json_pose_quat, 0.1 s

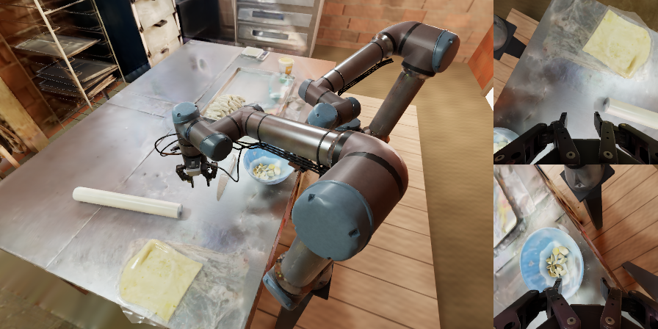R 171 12 209, 25 -17 -95, -79 53 -31, 67. L 449 249 229, 0 0 -100, 88 47 0, 50. Camera 77 727 949, 25 -63 -73, -93 -37 0
{"right": {"position": [0.171, 0.012, 0.209], "rotation": [0.070, -0.465, 0.872, -0.137], "gripper": 0.067}, "left": {"position": [0.449, 0.249, 0.229], "rotation": [0.000, -0.514, -0.858, -0.001], "gripper": 0.050}}

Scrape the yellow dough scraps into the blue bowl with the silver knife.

{"right": {"position": [0.169, 0.013, 0.218], "rotation": [0.073, -0.464, 0.872, -0.138]}, "left": {"rotation": [0.000, -0.513, -0.858, -0.001]}}
